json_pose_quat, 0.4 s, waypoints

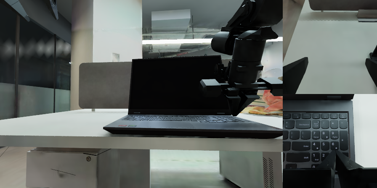R 379 -241 43, 46 -4 -89, -7 -100 1, 0. L 355 302 320, 78 -2 -63, -2 -100 1, 86. Camera -49 -17 77, 100 7 4, 7 -100 -1
{"right": {"position": [0.379, -0.241, 0.043], "rotation": [0.013, 0.971, -0.034, 0.238], "gripper": 0.000}, "left": {"position": [0.355, 0.302, 0.320], "rotation": [0.010, 0.903, -0.008, 0.430], "gripper": 0.086}}

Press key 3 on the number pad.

{"right": {"position": [0.377, -0.242, 0.052], "rotation": [0.014, 0.971, -0.034, 0.238], "gripper": 0.040}}
